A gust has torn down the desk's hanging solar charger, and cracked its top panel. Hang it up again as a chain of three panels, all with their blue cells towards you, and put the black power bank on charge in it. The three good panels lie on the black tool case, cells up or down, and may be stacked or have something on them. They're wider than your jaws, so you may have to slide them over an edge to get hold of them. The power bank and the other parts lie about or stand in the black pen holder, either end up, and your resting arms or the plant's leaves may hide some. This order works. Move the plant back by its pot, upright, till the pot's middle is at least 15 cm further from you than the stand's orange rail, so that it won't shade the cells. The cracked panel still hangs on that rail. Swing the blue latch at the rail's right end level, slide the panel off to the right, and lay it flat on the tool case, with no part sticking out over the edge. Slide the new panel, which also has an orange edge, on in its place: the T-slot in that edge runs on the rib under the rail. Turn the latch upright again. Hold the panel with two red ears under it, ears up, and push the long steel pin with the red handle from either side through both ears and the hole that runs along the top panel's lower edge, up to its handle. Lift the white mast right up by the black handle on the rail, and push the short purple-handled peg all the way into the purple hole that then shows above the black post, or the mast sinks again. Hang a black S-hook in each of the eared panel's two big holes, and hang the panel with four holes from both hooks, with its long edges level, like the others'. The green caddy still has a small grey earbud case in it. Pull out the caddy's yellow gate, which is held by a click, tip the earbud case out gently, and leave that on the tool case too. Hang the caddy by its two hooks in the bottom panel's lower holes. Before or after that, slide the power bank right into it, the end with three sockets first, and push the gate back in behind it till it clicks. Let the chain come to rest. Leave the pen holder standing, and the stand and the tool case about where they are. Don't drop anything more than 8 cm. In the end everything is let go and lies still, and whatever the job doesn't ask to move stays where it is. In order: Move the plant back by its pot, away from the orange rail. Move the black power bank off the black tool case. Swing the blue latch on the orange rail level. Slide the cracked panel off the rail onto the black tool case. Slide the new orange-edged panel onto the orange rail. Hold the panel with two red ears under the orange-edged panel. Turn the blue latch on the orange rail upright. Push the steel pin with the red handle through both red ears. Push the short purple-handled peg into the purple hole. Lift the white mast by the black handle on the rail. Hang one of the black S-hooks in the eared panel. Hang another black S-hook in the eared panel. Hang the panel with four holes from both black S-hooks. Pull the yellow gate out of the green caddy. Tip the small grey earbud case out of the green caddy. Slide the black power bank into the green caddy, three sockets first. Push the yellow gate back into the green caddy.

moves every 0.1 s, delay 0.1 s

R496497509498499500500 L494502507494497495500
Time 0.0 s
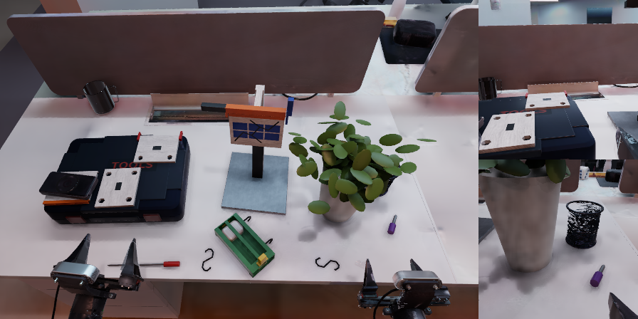C552 R578670306503511599600499497088 L430648314512482598599499487087

R493493517495497500500 L487504513488495491500
R493488521497498500500 L483501516486493488500
R493487522499498500500 L484501516486492487500
R493498521498499500500 L484502516486491486500
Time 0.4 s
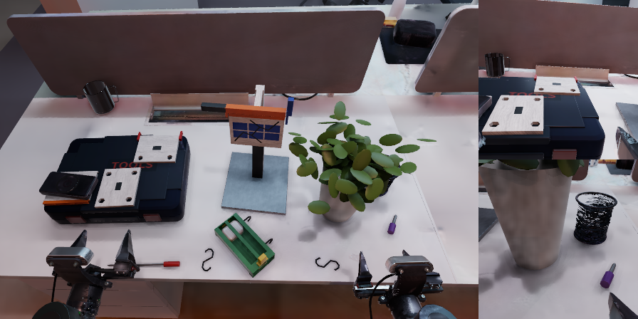C552 R576670312499520598600500501088 L426650320504498600599488496087

R494503521499500500500 L483502516487491486500
R495506520499500500500 L483502516487491487500
R495505521499500501500 L483502516487490487500
R494505521499499501500 L483503516487489488500
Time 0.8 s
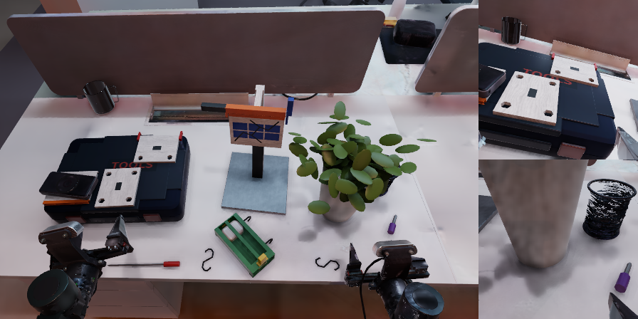C552 R573675319497528596600499504088 L419651326493518598596473511087

R494506521498499500500 L483504516487488488500
R493507521498500500500 L482503515487487488500
R493508521498500500500 L482504515487487488500
R494509521497500500500 L482504516487487489500
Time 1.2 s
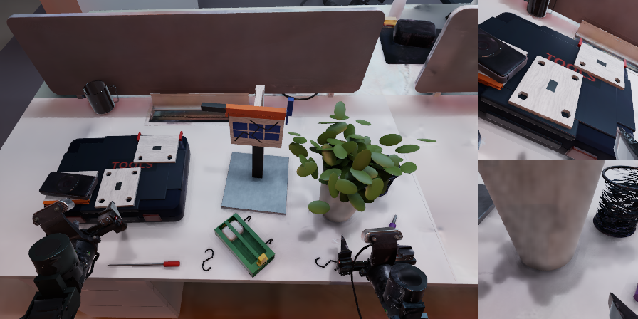C552 R570681327495534594600499506088 L413653333482538591588465532087

R494509521497500500500 L482505516487486489500
R497503513 L481504515487486490500
R500498505 L481504515487485491500
R501496503 L481505514487484491500
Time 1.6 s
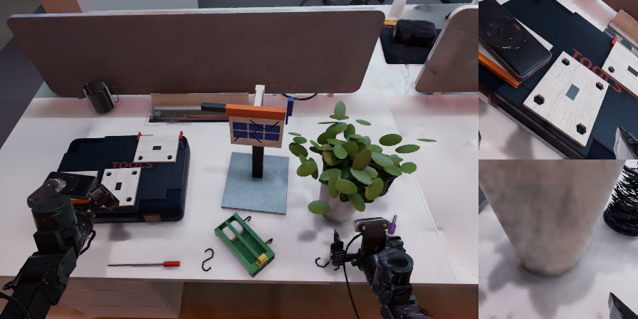C552 R568685332494538592600499507088 L407655341474556579576462552087

R501496502 L481505514487484492500
R501496502 L480505514487483493500
R501496502 L481505514487483494500
R501497502 L480505513487483494500
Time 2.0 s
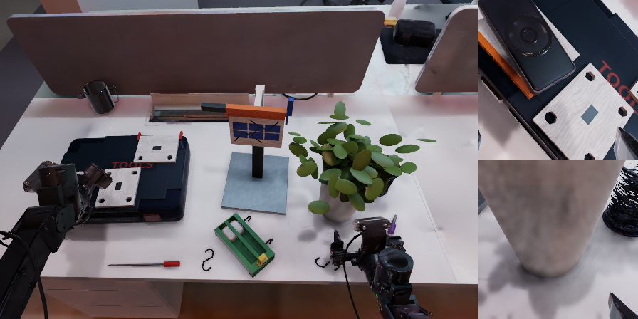C552 R569684333494538592600499507088 L400657348465571561561467572087

R500498501 L480505512487482495500
L479505512487482496500
L480505512486482497500
L481505510486483499500
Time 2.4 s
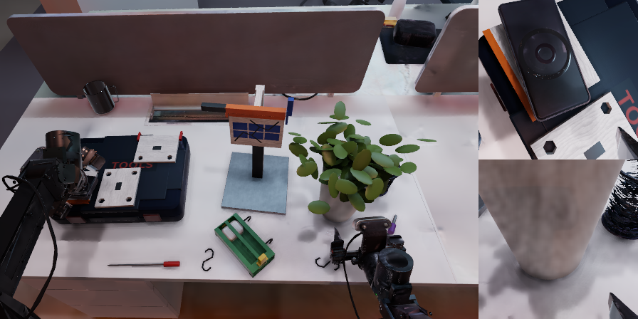C552 R569684333494537593600500506088 L393659356459582540542478588087

L484504507488485500500
L486503503490488500500
L491500498494492500500
L492499498495493501500
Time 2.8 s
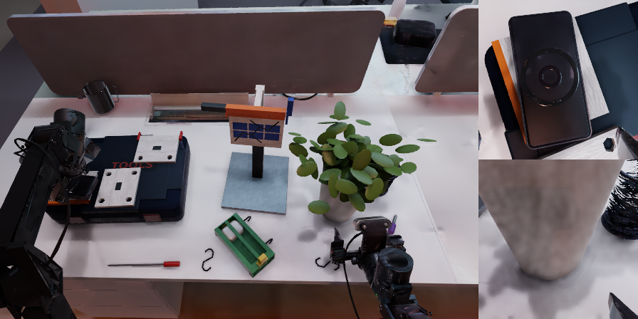C552 R569684333494537593600500506088 L388661361454586522527490596087

L493498501495494501500
L492500501494494502500
L493500498494494501500
L493499498495494502500
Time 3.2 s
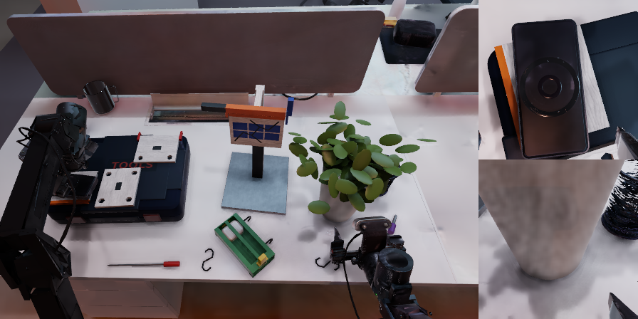C552 R569684333494537593600500506088 L385662363453587515521495598087

L493499498495495502500
L493499499495495501500
L495499497496496501500
L497499494497498501500
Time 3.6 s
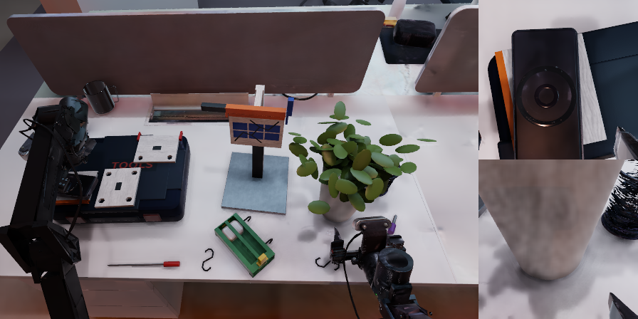C552 R569684333494537593600500506088 L384662365452587508516499599087

L499497494
L499496495
L499496496
L499496496
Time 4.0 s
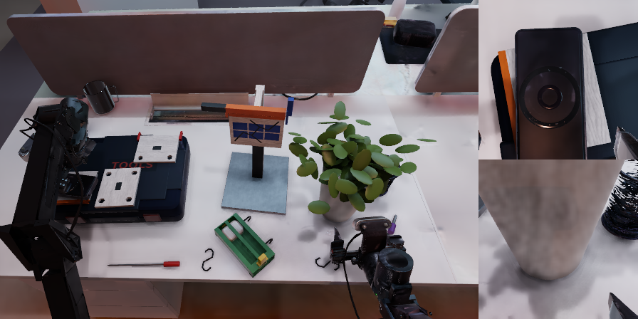C552 R569684333494537593600500506088 L383663365451587507515501599087

L499496497
L499497498
L500497498
L500498499
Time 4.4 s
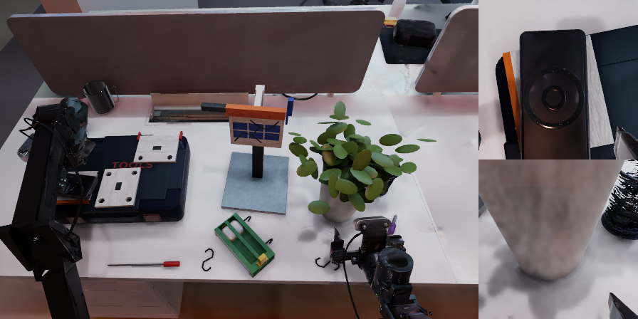C552 R569684333494537593600500506088 L383662364451587506515502599087

hold
hold
hold
R499508512500499500500 L498503500
R499516525 L496506501
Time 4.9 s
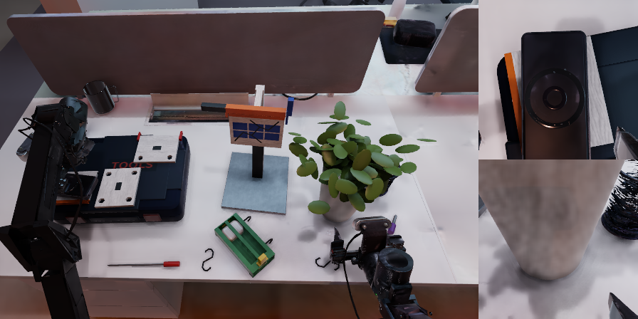C552 R569684334494537593600500506088 L383662364451587506515502599087

R498518531501498501500 L495507502
R498509522502498501500 L496504503
R497505520 L496506503
R496505524 L494509503
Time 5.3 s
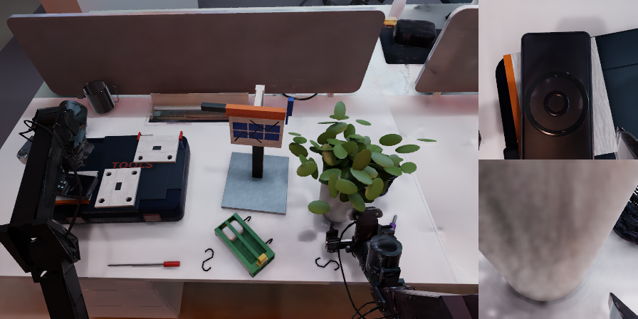C552 R568690343494538592600500507088 L382664364451587505514502599087

R496505527 L492511504
R497503527 L492510504
R497502531 L494510504
R497503534 L495510504
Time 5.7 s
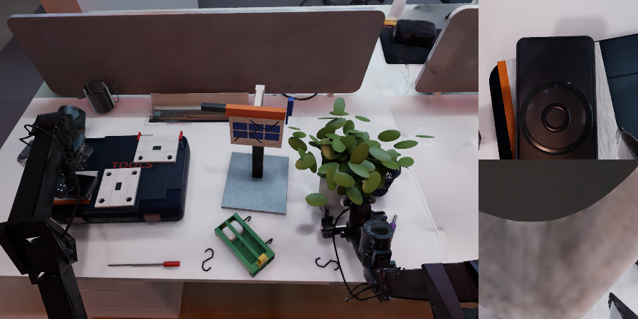C552 R567691354493536593600501508088 L379669364450587505513502599087

R499503526 L497507504
R497504526 L498507503
R495504531 L498509503
R496504526 L498507503
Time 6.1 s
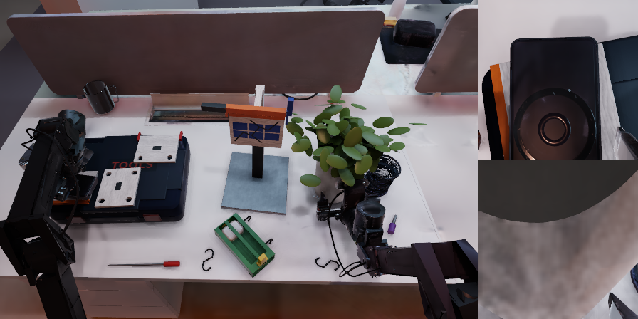C552 R567691367492536593600500508088 L378672364450586505513502599087

R495504525 L498508503
R492504530 L499509503
R492504525 L499508503
R492504525 L500504503
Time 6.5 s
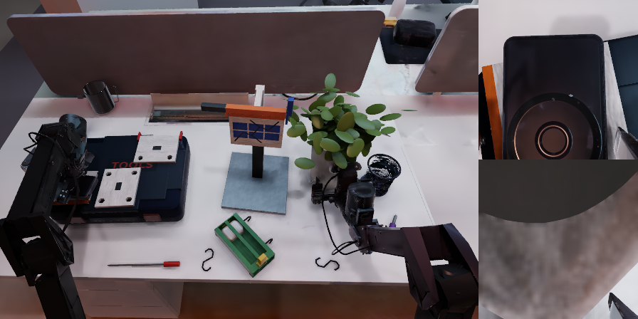C552 R565691379493536593600500507088 L377675364450586505513503599087

R491503530 L500501503
R492503526 L501500502
R492504526 L501499502
R491504530 L501499502
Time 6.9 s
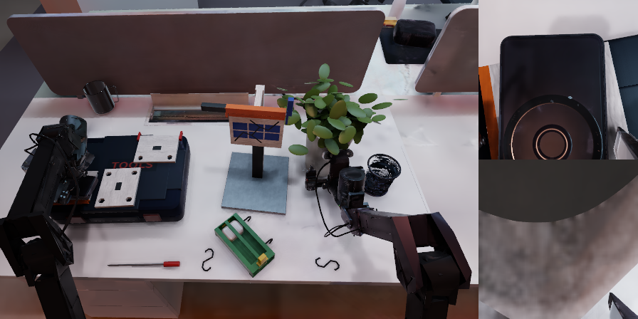C552 R563691390493536593600500507088 L377676365450586505513502599087

R492503525 L501500502
R491503524 L500500502
R491503526
R491503525499499500500
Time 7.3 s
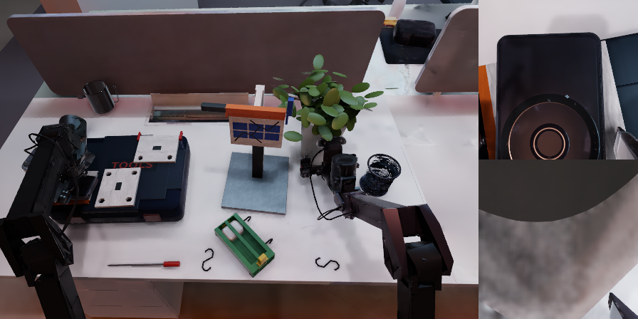C552 R560691401493536593600500507088 L377676365451587506514502599087

R495503513
R496503511
R495502512
R495502512
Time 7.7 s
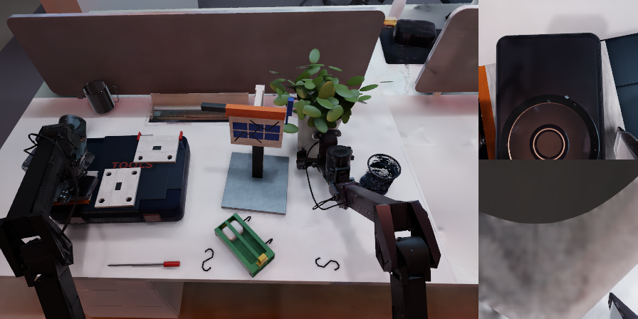C552 R559692408493536593600500507088 L377676365451587506514501599087

R495502509
R495503507
R496502507
R496502507
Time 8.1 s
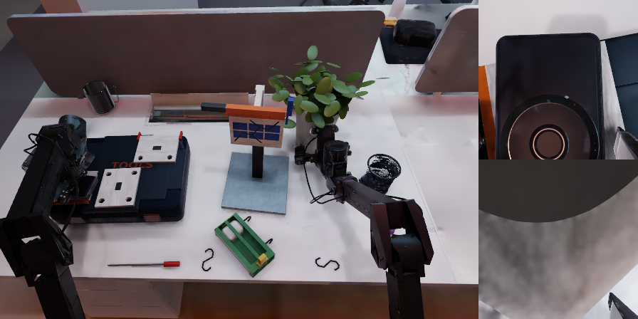C552 R558692412493536593600500507088 L377676365451587506514501599087

R496502506
R496502506
R497501503
R498501500
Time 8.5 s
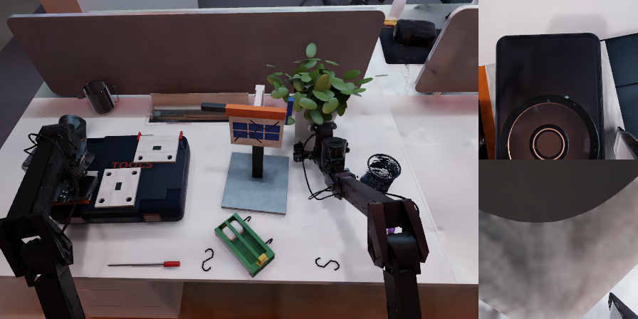C552 R557692415494536593600500507088 L377676365451587506514501599087

R498502499
R498501499
R498501499
R498501499
hold
